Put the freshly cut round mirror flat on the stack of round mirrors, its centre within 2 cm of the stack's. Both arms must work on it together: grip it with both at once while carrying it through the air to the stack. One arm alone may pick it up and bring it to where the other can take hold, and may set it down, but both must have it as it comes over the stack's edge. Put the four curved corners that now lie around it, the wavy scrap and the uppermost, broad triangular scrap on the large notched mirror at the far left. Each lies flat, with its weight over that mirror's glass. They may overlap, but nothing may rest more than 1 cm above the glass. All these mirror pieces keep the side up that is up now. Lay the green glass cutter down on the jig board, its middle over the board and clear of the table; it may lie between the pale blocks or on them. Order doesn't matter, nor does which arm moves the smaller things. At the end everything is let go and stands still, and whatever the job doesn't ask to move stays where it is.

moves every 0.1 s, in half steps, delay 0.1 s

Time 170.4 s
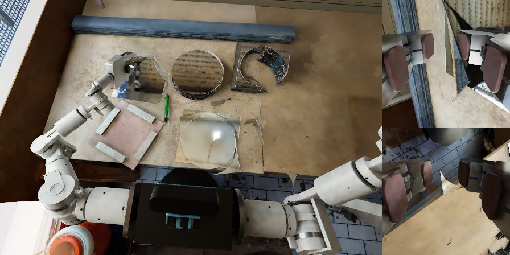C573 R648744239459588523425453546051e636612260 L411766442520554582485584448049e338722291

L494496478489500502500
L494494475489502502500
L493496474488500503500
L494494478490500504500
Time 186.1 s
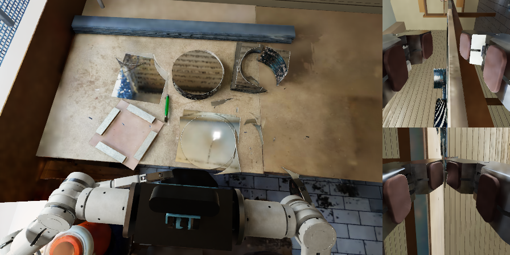C573 R640767261479499598504400500017e600719137 L478775265598499519501600503051e328726193

R500496500
hold
hold
R501496502e502498499
R504490514500494500500e519502500
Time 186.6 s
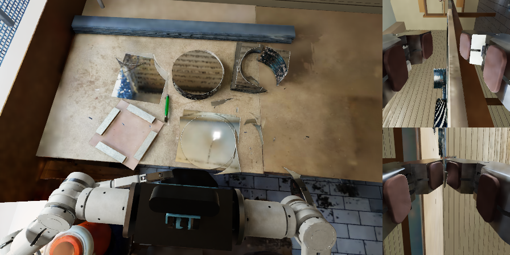C573 R641765261480499598503400500017e600717136 L478775265598499519501600503051e328726193

R506480529500486500500e544512503
R507468542502480499500e565516507
R507456557501476497500e584518514
R504446568500472496500e600518521
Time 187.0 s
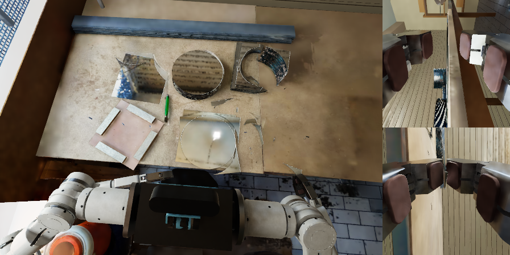C573 R642760268469499595504400501017e611719138 L478775265598499519501600503051e328726193

R501434574499466494500e619518533
R493426581498464492500e631514546
R485416587497462488500e636506558
R473408587496462486500e640496572
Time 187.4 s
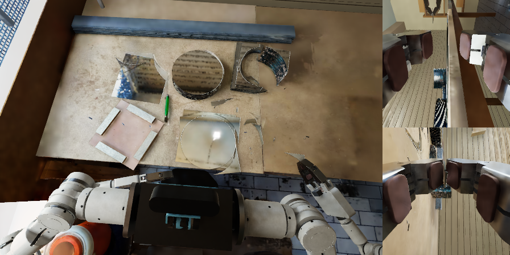C573 R642746284447503584500400504017e635722146 L478775265598499519501600503051e328726193

R462400584494464483500e636484584
R452398579492464479500e633472595
R442394573494466475500e627460608
R432394565493468474500e614446613
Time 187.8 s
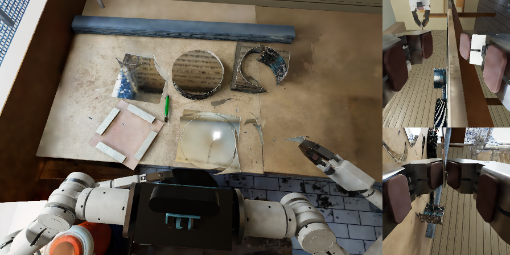C573 R633724302427516567486401508017e664718164 L478775265598499519501600503051e328726193

R424398556494472471500e601434616
R416404547496476470500e583424613
R411410535497480472500e567416609
R411420524497482472500e551412602
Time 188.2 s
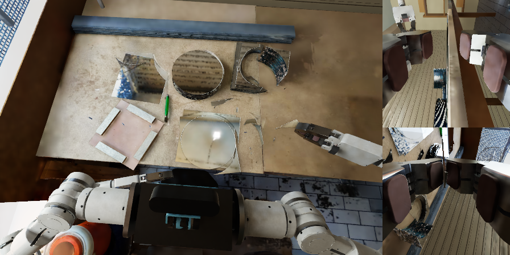C573 R617703313421535551465407510017e684703188 L478775265598499519501600503051e328726193

R414430513498486471500e536410597
R418438508500488474500e523414584
R425450504500490477500e512420573
R435462497501494478500e504430561
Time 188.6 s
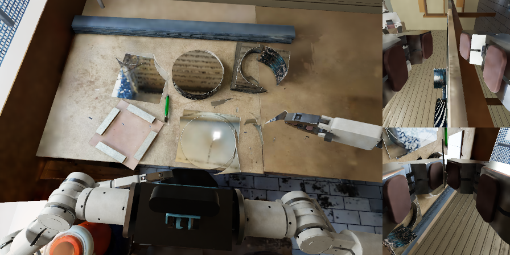C573 R599688316425551543447415507017e691686207 L478775265598499519501600503051e328726193

R446472496502494485500e499446545
R460480496503496489500e498460532
R479490496500498493500e499476517
R492496498e500490507
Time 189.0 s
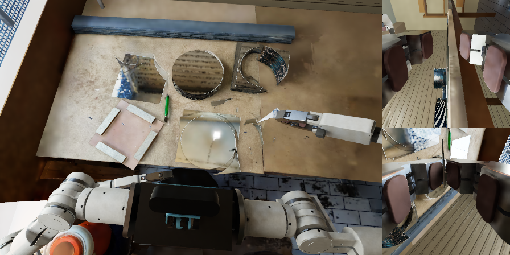C573 R589683316429558541438421505017e692675216 L478775265598499519501600503051e328726193

hold
hold
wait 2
R495498503e499498503
R484496512498500501500e497488511
